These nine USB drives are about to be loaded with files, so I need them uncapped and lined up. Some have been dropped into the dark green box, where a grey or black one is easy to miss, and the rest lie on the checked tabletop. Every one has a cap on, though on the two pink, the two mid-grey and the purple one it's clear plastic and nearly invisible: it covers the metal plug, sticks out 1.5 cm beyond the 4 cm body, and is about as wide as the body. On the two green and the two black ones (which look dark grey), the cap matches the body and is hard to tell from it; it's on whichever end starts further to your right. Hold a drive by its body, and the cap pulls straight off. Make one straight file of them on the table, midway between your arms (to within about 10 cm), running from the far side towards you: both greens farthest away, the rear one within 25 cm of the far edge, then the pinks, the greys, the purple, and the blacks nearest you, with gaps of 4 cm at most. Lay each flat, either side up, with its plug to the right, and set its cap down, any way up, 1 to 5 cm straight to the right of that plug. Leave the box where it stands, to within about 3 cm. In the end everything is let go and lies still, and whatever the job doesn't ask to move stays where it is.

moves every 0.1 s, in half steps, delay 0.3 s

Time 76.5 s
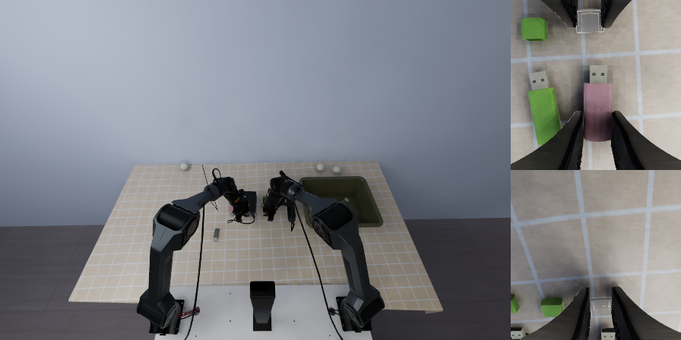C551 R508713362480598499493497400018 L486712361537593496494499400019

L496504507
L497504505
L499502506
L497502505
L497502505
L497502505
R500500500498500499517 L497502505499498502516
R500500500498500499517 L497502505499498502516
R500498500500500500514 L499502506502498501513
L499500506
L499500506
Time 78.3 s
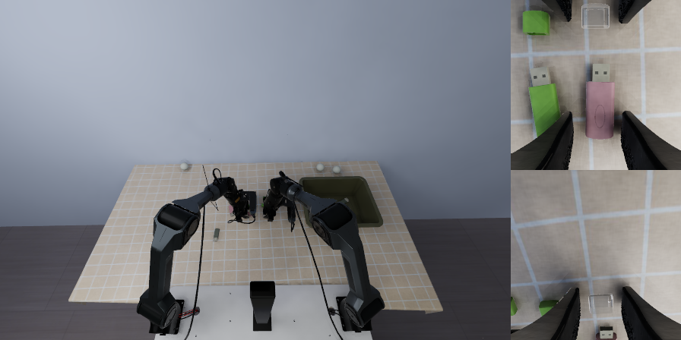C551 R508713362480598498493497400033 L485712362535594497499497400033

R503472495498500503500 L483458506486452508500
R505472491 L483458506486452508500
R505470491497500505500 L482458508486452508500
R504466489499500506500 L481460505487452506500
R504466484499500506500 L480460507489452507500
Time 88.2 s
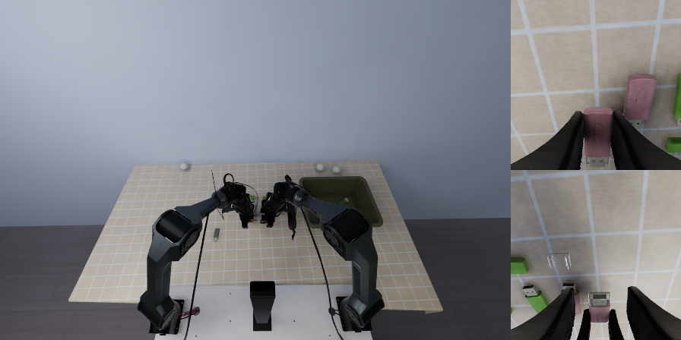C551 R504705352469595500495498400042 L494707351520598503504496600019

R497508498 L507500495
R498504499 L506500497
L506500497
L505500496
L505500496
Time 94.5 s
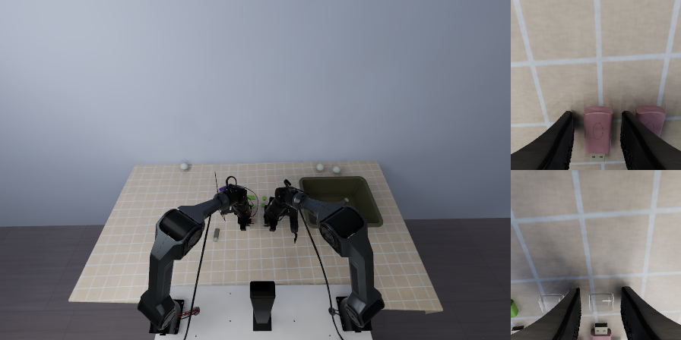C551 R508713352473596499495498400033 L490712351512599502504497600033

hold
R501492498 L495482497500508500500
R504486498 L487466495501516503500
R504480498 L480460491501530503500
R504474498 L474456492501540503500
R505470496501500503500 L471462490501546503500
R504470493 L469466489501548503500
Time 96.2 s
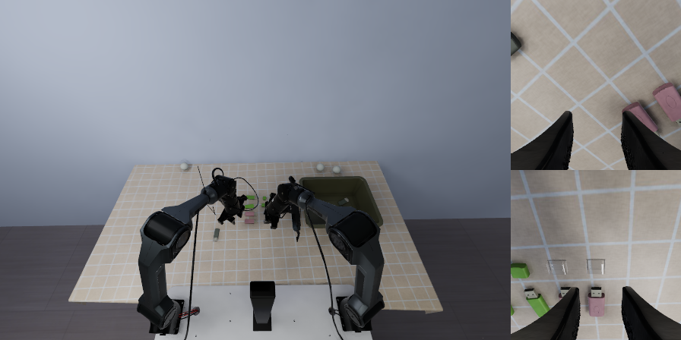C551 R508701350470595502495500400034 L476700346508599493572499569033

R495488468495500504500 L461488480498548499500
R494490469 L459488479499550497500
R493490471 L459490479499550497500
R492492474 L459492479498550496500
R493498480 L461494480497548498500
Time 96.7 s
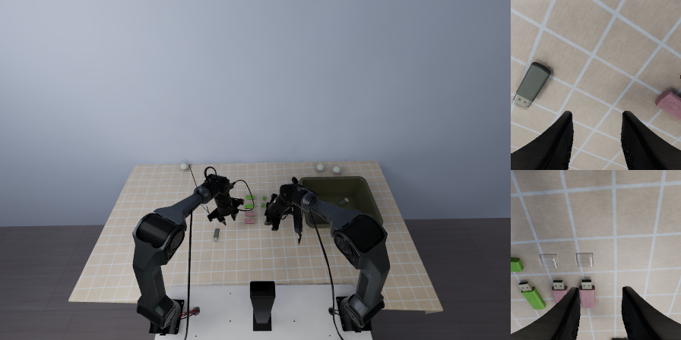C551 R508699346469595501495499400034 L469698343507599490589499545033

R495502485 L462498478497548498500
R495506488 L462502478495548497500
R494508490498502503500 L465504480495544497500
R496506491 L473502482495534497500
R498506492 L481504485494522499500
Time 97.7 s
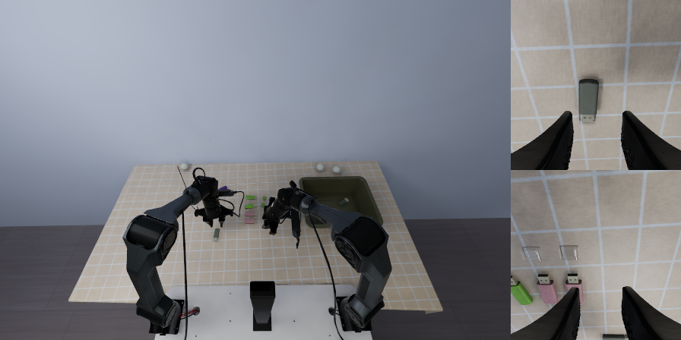C551 R506699344468595501495499400034 L457700340504599484600495497033

R500508491 L491512488493504501500
R500506491 L493508489
R500506491 L494504490
R500506491 L495504488
R500506491 L497504489
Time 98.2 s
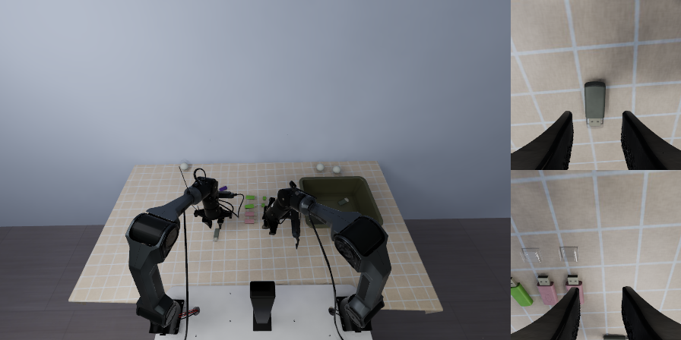C551 R506700344468595501494499400034 L456702340503598481600496493033

R500506491 L497504489
R499504493 L497504489
R500502496 L497502489
L497502489
L497504489
L497504489
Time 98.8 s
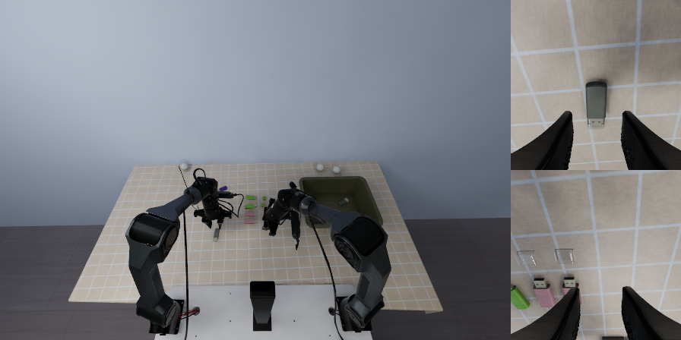C551 R506701343467595500494498400034 L456702339503598481600496493033

L497502489
L497502489
L497502489
L497502489
L497504489
L498502492
L498500495
L498500495
hold
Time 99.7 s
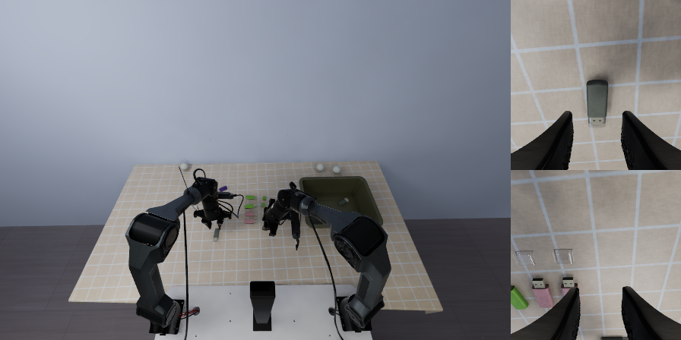C551 R506701343467595500494498400034 L455702339502598480600496493033

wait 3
L502514501496500500500
L502526504493500501500
L502524504495500502500
L503522506496500502500
L505520507
L507520508498500499500
L506520510
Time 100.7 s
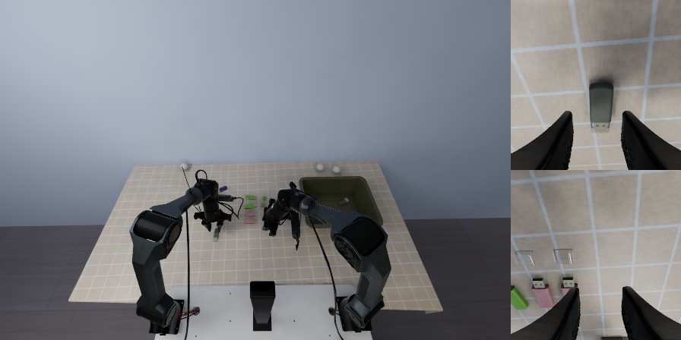C551 R506701343467595500494498400034 L455706338501597475600497493033

L506516510
L507514511
L507516511
L507518508
L506514506
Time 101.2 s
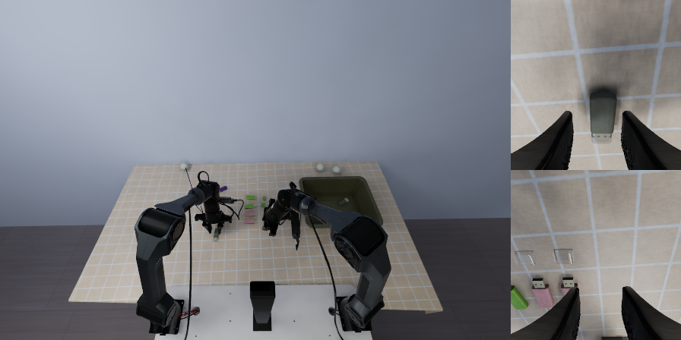C551 R506701343467595500494498400034 L455709337500596473600497493033

L506508506
L506506506
L506504506
L506504506
L506504506
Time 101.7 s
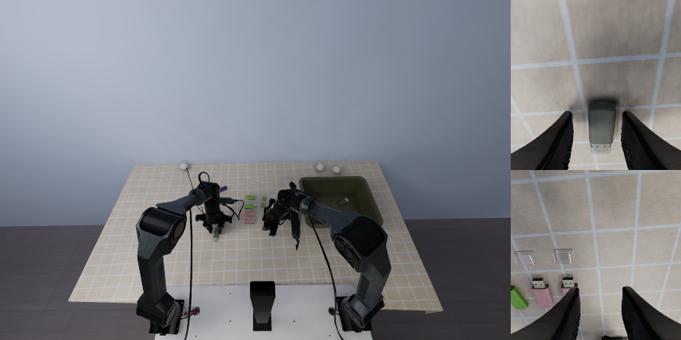C551 R506701343467595500494498400034 L455711338501596473600497493033

L506504506
L506504506
L506504506
L504502505
L502502504
hold
R500500500499500502508 L502502501500500500466
R500500500499500502508 L502502501500500500466
L501502503499500502480
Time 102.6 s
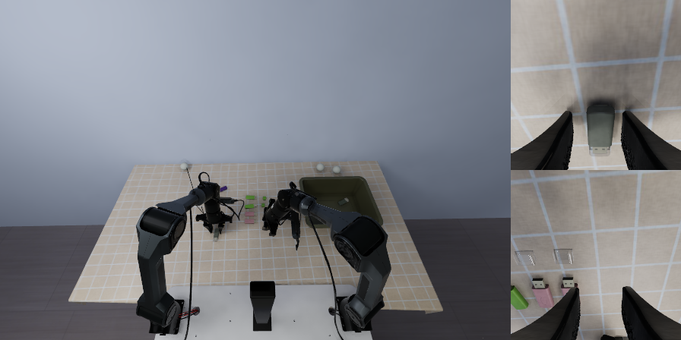C551 R506701343467595500494498400034 L455711338501597474600497493033

L499502502499500502482
L499502502499500502482
L499502502502500501482
L506484506503492502490
L512468507506484501490
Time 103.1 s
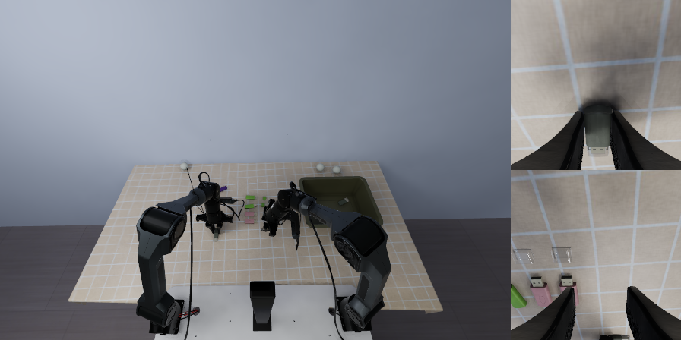C551 R505701342467594499495497400041 L455711338502597474600497493018

L520462509508470502490
L527456509511460501490
L533460507508454502490
L536464505506452501490
L538470506506450501490
L541472505506450501490
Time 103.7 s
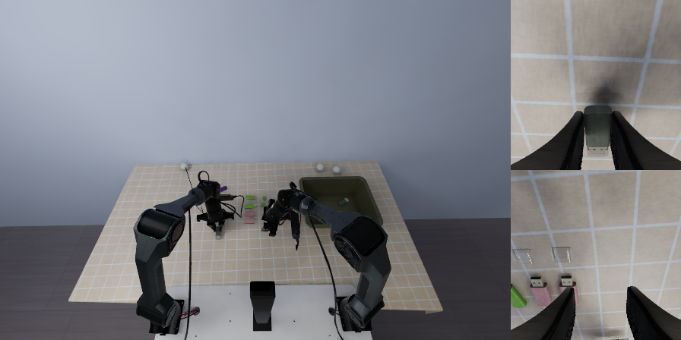C551 R505701342467594499495497400041 L459707339504598478599498512018

L542474508507450499490
L542474510507450499490
L544476511508450498490
L544478511508450498490
L544480511506450497490
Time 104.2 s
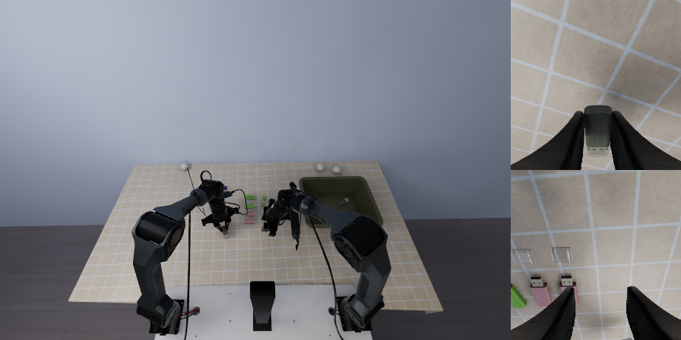C551 R505701342467594499495497400041 L467704338509598482589501546018

L543482509506450497490
L544484507506450494490
L544484507506450494490
L543488506503448495490
L542490503503448495490
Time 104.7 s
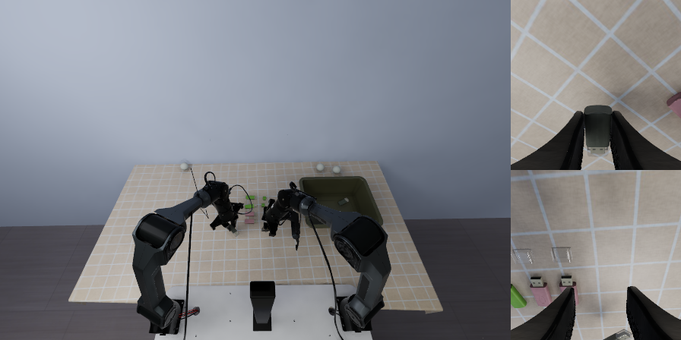C551 R505701342467594499495497400041 L475702339513598488571499571018

L542492503501450494490
L542492503501450494490
L542494503499450493490
L540496502499450493490
L540500502499450490490
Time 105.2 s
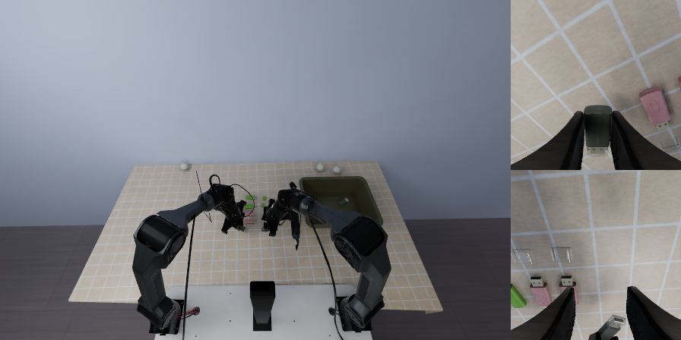C551 R505701342467594499495497400041 L483702340519598494543497590018

L540502502499450490490
R496512500 L538506501498462492490
R493522501 L533508503498474495490
R490528501 L525510500499484497490
R488526500 L521510500499488497490
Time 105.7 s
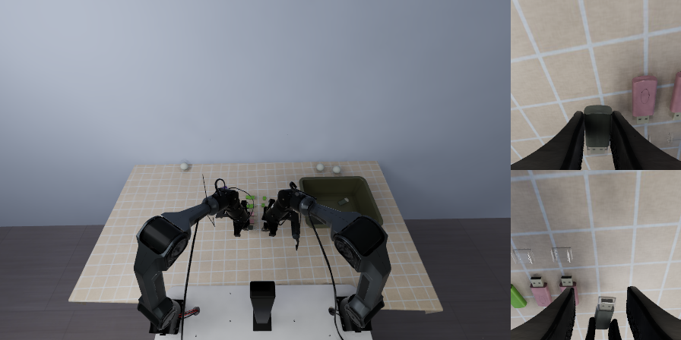C551 R505701342467594499494497400041 L491704341524597500511497599018

R489518499 L515506502499492497490
R488516498 L511502501
R488516498 L506500501
R488518498 L506498501
R488520498 L505498503
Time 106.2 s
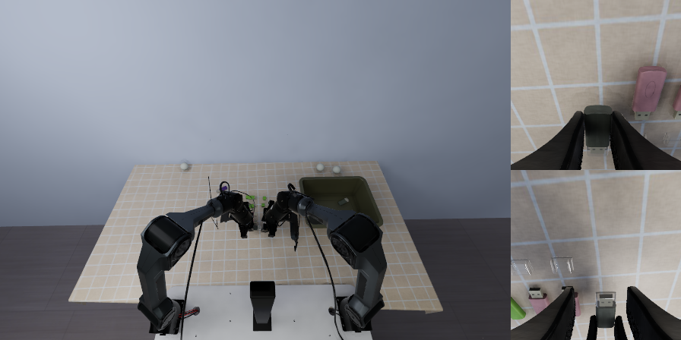C551 R505705343467594499493497400041 L494706341525597501504498600018

R490514497 L505498503
R493508496 L505498503
R493504496 L505496503
R495504497 L505496503
R495504497 L505496503
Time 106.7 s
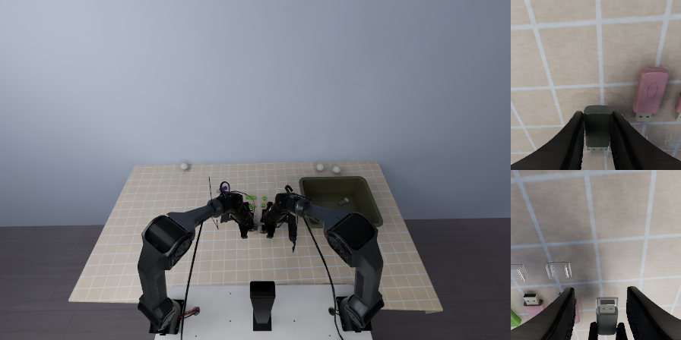C551 R504708343467594499493497400041 L494706341525597500504498600018

R495504497 L505496503
R496502495 L505496503
R496502495 L503496502
R497502498 L503498502
R497502498
R497502498
R497502498
R497502498
R497502498
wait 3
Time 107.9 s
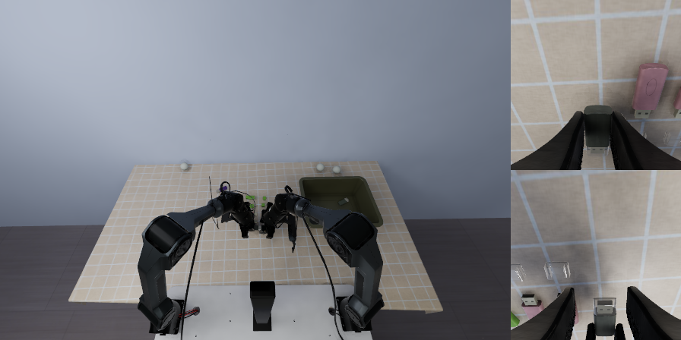C551 R503708343467594499494497400041 L495706341525597501504498600018

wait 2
R500498500500500500460
R500498500500500500460
R500498500500500500473
R499498502500500500484
R499498502500500500484
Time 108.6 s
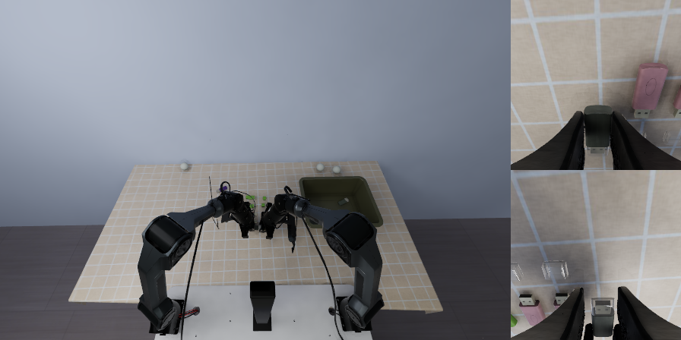C551 R503708342467594499494497400017 L495706341525597501504498600018

R500498500500500500484
R504498500 L494500499
R511498501 L491500500
R519500499 L482500499
R528500500 L475500500
R537498500 L470500499
R539498504 L462498502
R534494505 L468496500
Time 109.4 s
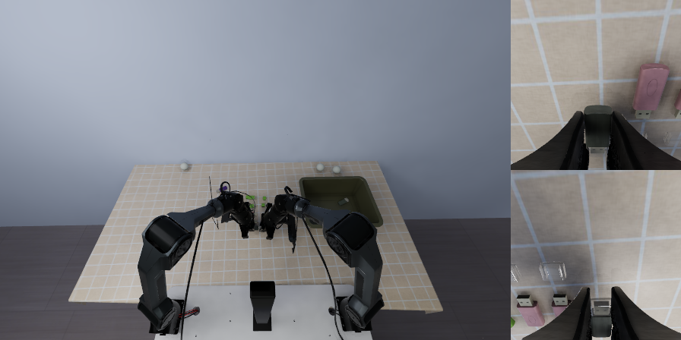C551 R504709342467594499495497400017 L495706341526597501504498600018

R528492504 L472496500
R511498504503502495490 L484504500
R498502503502502488490 L493512501
R490504506502502485490 L497514501
R487506506502500485490 L498518499
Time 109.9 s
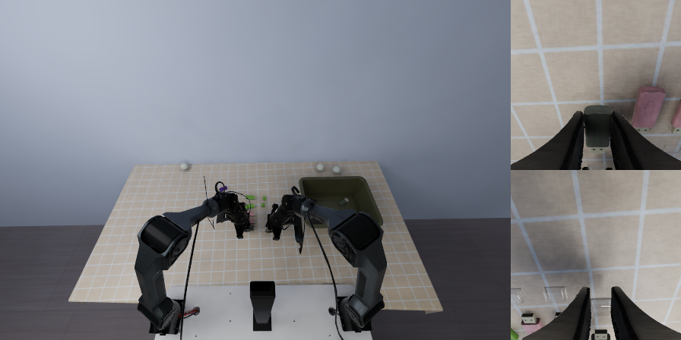C551 R510709342468595498495496400017 L490707341525597500504499600018

R492504507501500489490 L497516498
R496508502499500493490 L495518497
R499510502 L495518497
R499512502 L496520495
R498508503 L496518495
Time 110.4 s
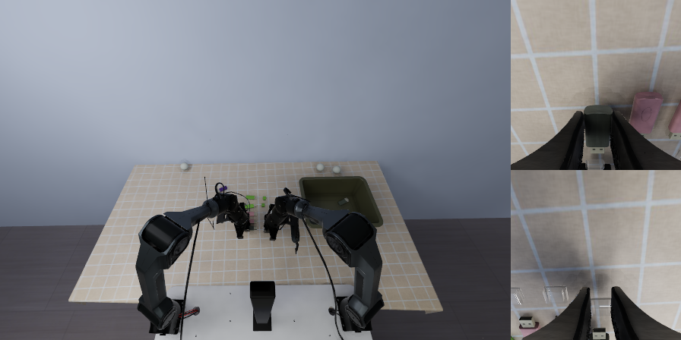C551 R508711342475597500494498400017 L490708342526597502503498600018

R499502506 L496512495
R499498506 L496508495
R499498506 L496506495
R499498506 L496506495
R499498506 L496506495
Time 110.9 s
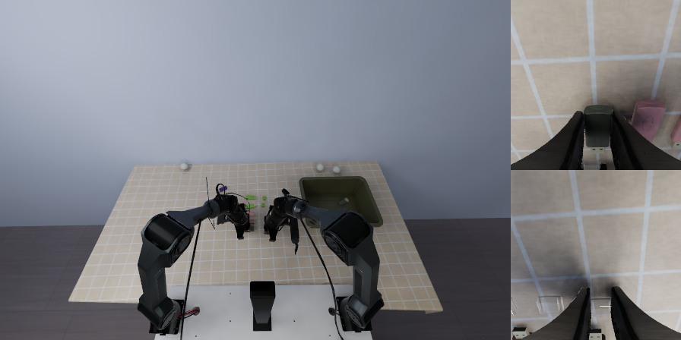C551 R508713342476597498494497400017 L490710342526597502503498600018

R499498506 L496506495
R499498506 L496506495
R500498504 L496504495
L496504495
hold
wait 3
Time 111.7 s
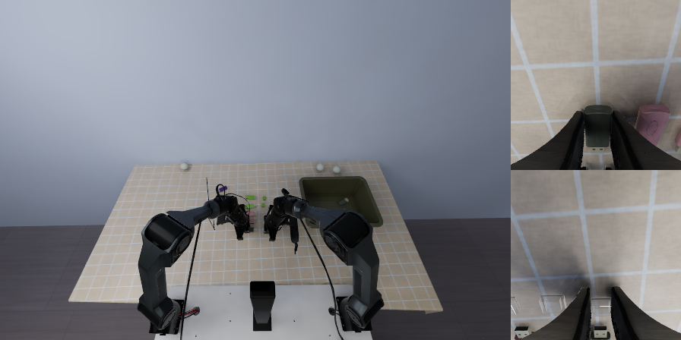C551 R508713342476597499494497400017 L490711341526597501503498600018

R499500502500500500518 L500498500502500501516
R499498502500500500518 L500498500502500501516
R500500500500500500514 L500498500500500500513
hold
hold
hold
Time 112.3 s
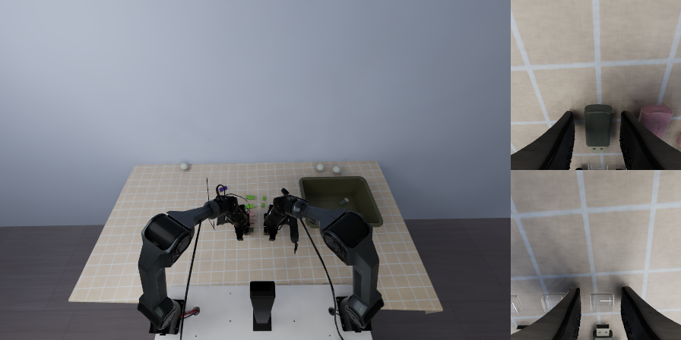C551 R508713343476597499494498400033 L490711341526597501504498600032

hold
R504476498500498500500 L497490501
R508452498503496499500 L497482498
R513426498504492498500 L498476499
R518408501505490496500 L498472499
R521408500506490494500 L498472499
R535412504507490492500 L498472499
R548418509507492492500 L499472502
R556420511505492491500 L499472502
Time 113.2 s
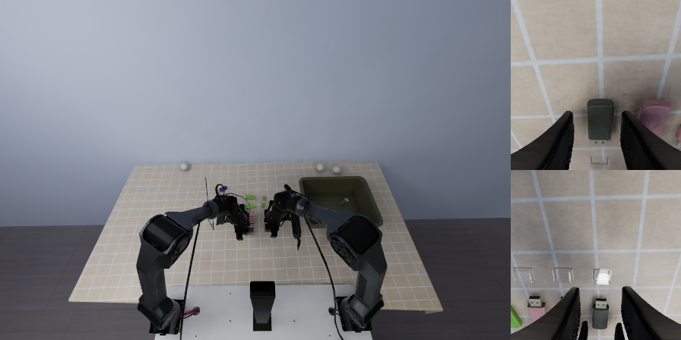C551 R509701343477597501500501400033 L490709340526597501504498600032

R568436518506492490500 L498468499
R578450521506492490500 L500464496503500499500
R585462525506492490500 L501462494
R588472527508490491500 L501460494502500497500
R590480528508488491500 L500462491
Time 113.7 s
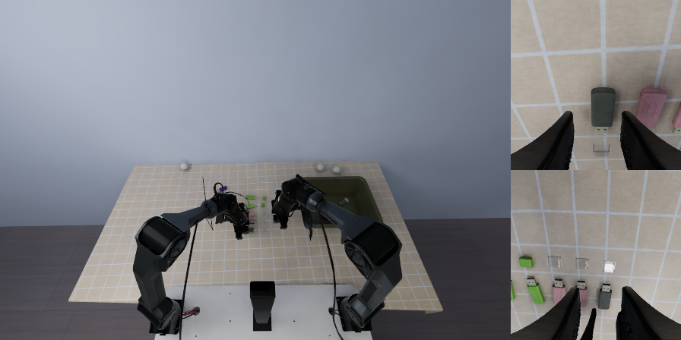C551 R521687346483598505505506400033 L490704340526597501503498600032

R590488528508486491500 L500462491
R594498526504486489500 L500462488
R593504523504486489500 L501462489
R593506523504486489500 L501462489
R593510523505486487500 L503466490
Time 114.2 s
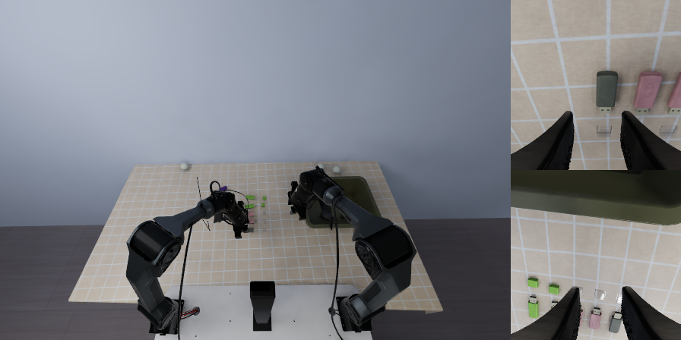C551 R536684353487599510511511401033 L489699338527596502503497600032

R591512526505484487500 L504468489
R590514528505484487500 L506470490
R589518530506486490500 L507472488501502498500
R588522532506486490500 L507472488
R588522532506486490500 L507472488
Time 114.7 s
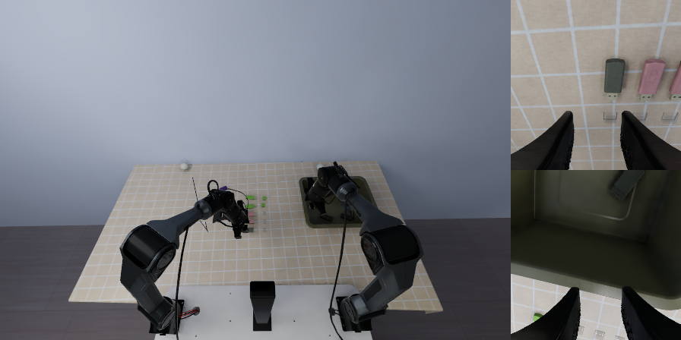C551 R553685359494599512520513403033 L490694336527596502503498600032

R589524530504486489500 L507472488
R589524530505486487500 L507472488
R588524532505486487500 L507472488
R586522535507486488500 L505480491
R587522538507484488500 L506490494503500499500
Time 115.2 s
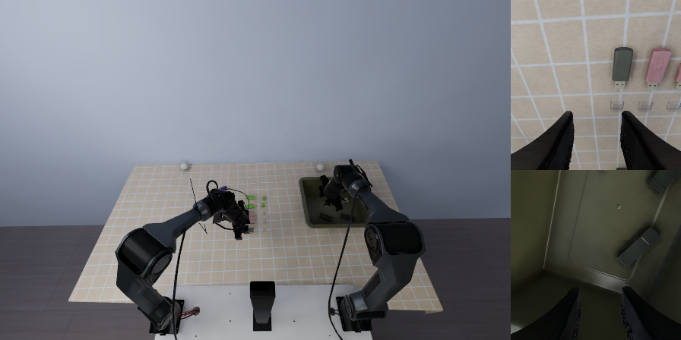C551 R570690365499599515528514405033 L491691334528596501503498600032

R584522538509486489500 L505494496
R559514526507488492500 L504496498
R551514524506492494500 L502498497
R547512522504494493500 L504500498
R549514523504494493500 L505500498
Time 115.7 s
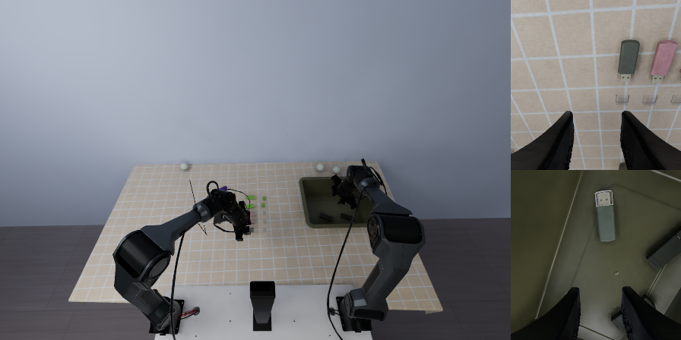C551 R586695371505598518537515408033 L492690332528596501504498600032

R544512520505494496500 L505500498
R534508517505494496500
R527508513 L503502499
R521508512
R519510511 L503502499
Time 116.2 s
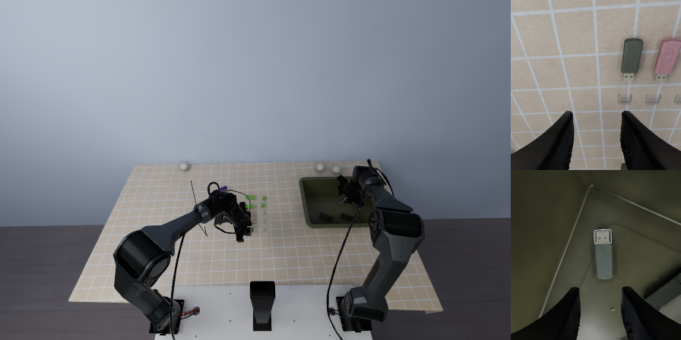C551 R593699374507598519540515410033 L493690332528596501504498600032

R519510511 L503504499
R519510511 L505504498
R519510511 L505504498
R513504510 L503504499
R509500508
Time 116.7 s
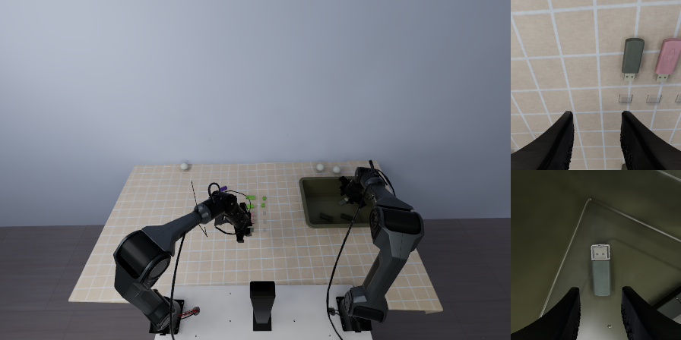C551 R596702375507598519541515410033 L493690332528596501504497600032

R508496507
R508496507
R508496507
R506496506
R506496506
R506496506
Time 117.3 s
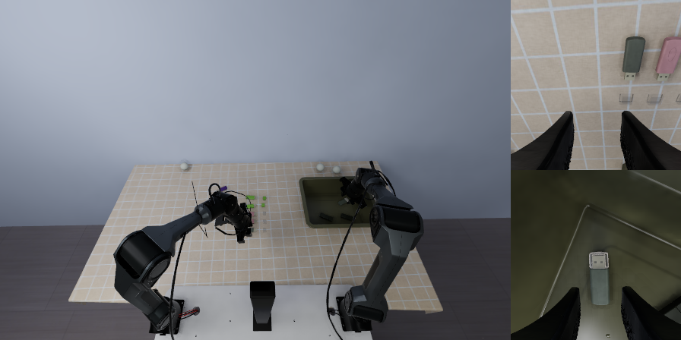C551 R597703375507598519541514410033 L493691332529596502504497600032

R506496506
R506496506
R504496505
R502496504
hold
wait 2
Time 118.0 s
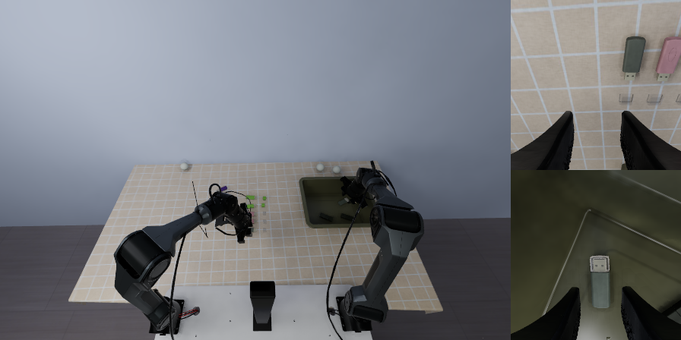C551 R598702376507598520542515410033 L493691332528596502503497600032

R511510509499500497505
R522520515499500493505
R522520515499500493500
R520522509499500490500
R518522508499500490500
R517522507499500490500
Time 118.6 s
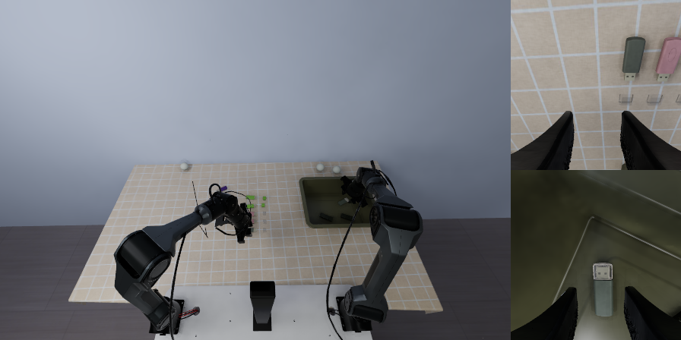C551 R600705377509598520542515411038 L493691332528596502503497600032

R514520508498500492500
R510516506499500493500
R506516506
R502516504
R501518503
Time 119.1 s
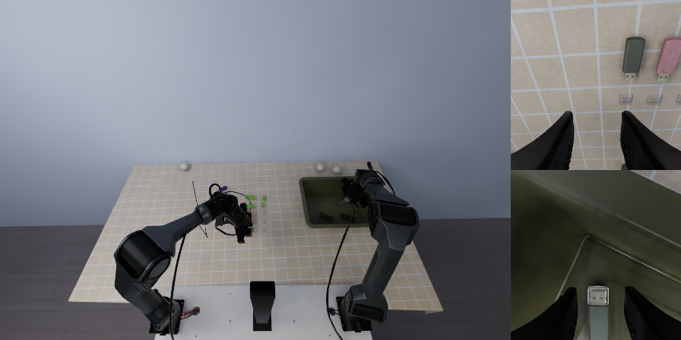C551 R603709379514597520543512411038 L493691332528596502503497600032

R500516500
R499512497
R499506497
R498504496
R498504496
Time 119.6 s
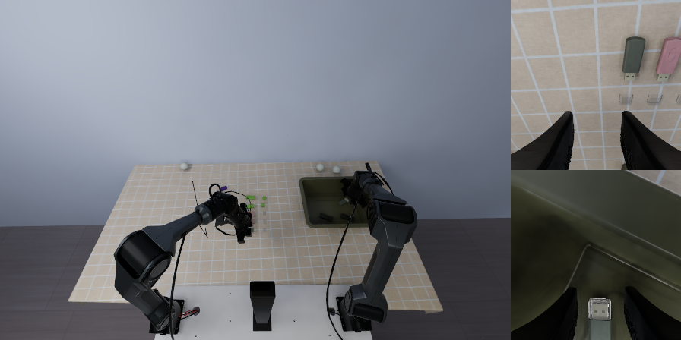C551 R603711380514597520544512411038 L493691332528596502503497600032

R498504496
R498504496
R498504496
R498504496
R498504496
R498504496
R498504496
R498504496
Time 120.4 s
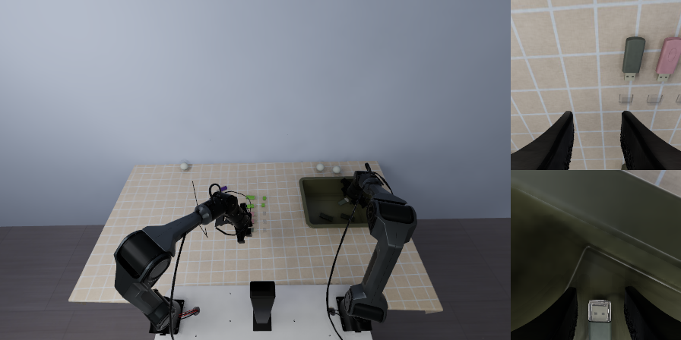C551 R604711380515597520543512411038 L493691332528596502503497600032

R499504497
R499502497
R499502497
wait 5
R499502497497498501462 L500500500498500499509
R501500498497500501462 L500500500498500499509
R501500498500500500477 L500498500500500500505
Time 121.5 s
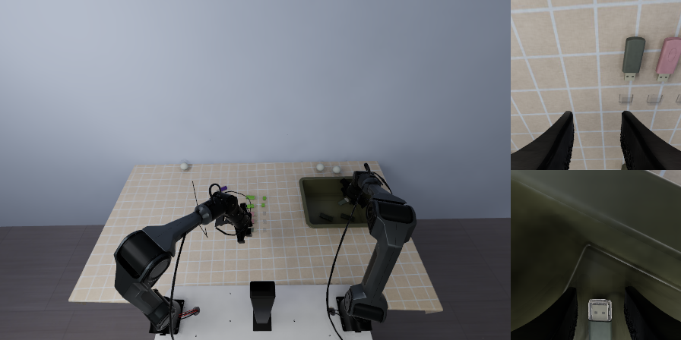C551 R603711380515597520543511411038 L493691332528596502503497600032

R500500500500500500484
R501500498500500500484
R501500498500500500484
R489478491 L501498503498500499500
R478456483 L502496505
R459442472497504505490 L501496507497498498500
R445436464498506508490 L502496508
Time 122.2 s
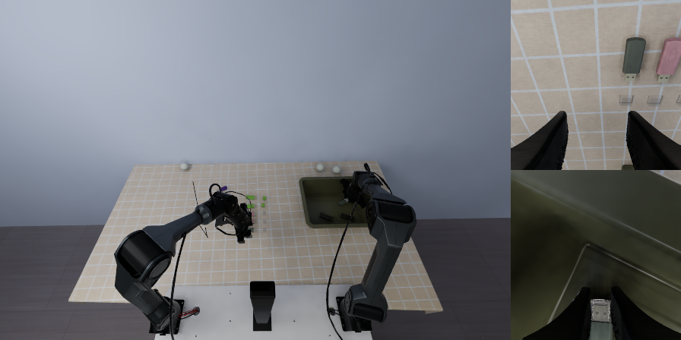C551 R603711379515597520543511411016 L493691332528596502503497600041

R436442459496510511490 L502496508497498498500
R429450455497512514490 L501496507494498499500
R424456455496514516490 L501494507494498499500
R423458454495514518490 L502494505494498499500
R445470464495510513490 L501494503
